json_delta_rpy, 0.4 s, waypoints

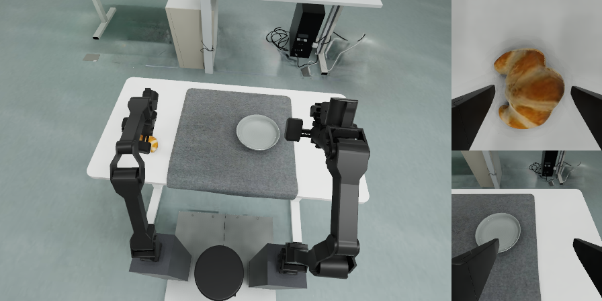R 347 -252 290, 77 -1 -64, -1 -100 0, 85. L 413 350 38, 6 34 -94, 99 5 9, 86. Camera -103 -13 857, 51 2 -86, 8 -100 2

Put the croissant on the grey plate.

{"right": {"rotation": {"roll": 0.0, "pitch": -0.1, "yaw": 0.0}}, "left": {"position": {"x": 1.3, "y": 5.3, "z": -17.8}, "rotation": {"roll": -0.2, "pitch": -0.1, "yaw": -0.1}}}
